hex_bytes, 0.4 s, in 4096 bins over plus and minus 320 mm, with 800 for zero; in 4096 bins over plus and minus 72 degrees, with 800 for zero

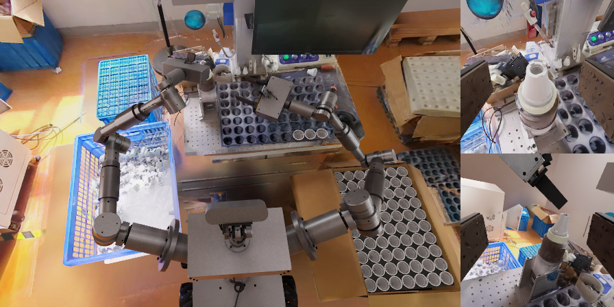R 36 770 671, -90 1 43, 42 -24 88, 74. L -140 767 802, 25 51 83, 96 1 -30, 66. Camera 1114, -2 89 46, 100 2 0

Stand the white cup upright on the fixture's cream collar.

done
